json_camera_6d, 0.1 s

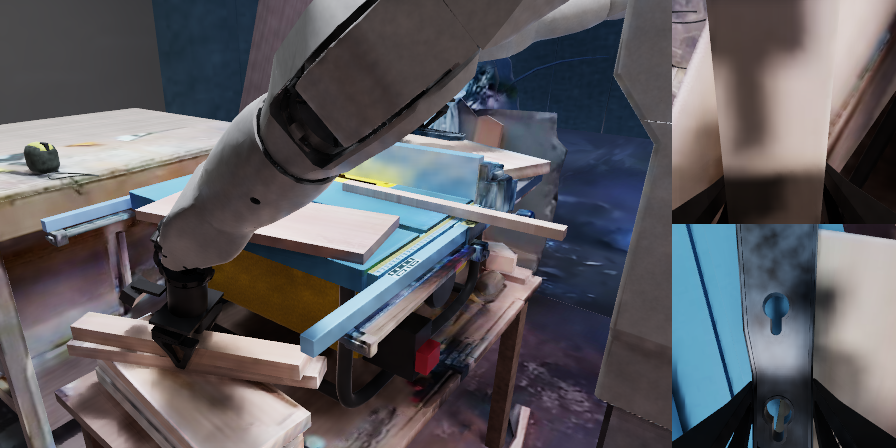R 192 -230 1171, -28 75 60, 78 -19 60, 42. L -233 200 779, -13 86 49, 27 -44 85, 54. Camera 617, 0 -93 -37
{"right": {"position": [0.192, -0.230, 1.171], "rotation": [-0.561, -0.639, 0.527, 0.778, -0.189, 0.599], "gripper": 0.042}, "left": {"position": [-0.233, 0.200, 0.779], "rotation": [-0.954, -0.245, 0.176, 0.271, -0.445, 0.854], "gripper": 0.054}}

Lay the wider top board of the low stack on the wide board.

{"right": {"position": [0.153, -0.245, 1.180], "rotation": [-0.535, -0.663, 0.524, 0.790, -0.174, 0.587], "gripper": 0.000}, "left": {"position": [-0.240, 0.185, 0.771], "rotation": [-0.948, -0.259, 0.187, 0.289, -0.444, 0.848], "gripper": 0.013}}
